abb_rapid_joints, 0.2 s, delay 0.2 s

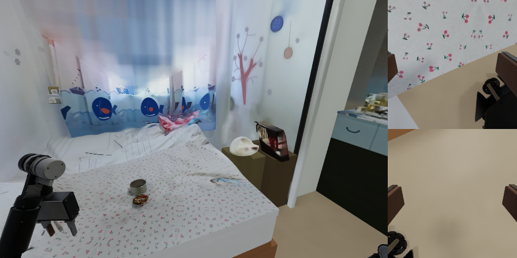R joints 112 -71 -80 -115 21 122 1, 467 -474 50, 28 0 -96, -2 -100 -1, 74. L joints -128 -90 101 -112 -15 146 -21, 565 467 194, 4 -3 -100, 0 -100 3, 74. Torso joints 384. Base. Camera 117 -1 747, 94 -1 -33, 0 -100 0
T_ROB_R: MoveAbsJ [111.7,-71.4,-80.5,-115.3,20.8,122.3,1.3], vmax, fine, tool0;
T_ROB_R: g_MoveTo 74.0;
T_ROB_L: MoveAbsJ [-128.2,-89.6,100.9,-111.8,-15.0,146.0,-21.0], vmax, fine, tool0;
T_ROB_L: g_MoveTo 74.0;
Set_torso [383.7];
Set_base [0.0,0.0,0.0];

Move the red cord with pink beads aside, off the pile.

Set_base [19.6,-0.3,-1.3];
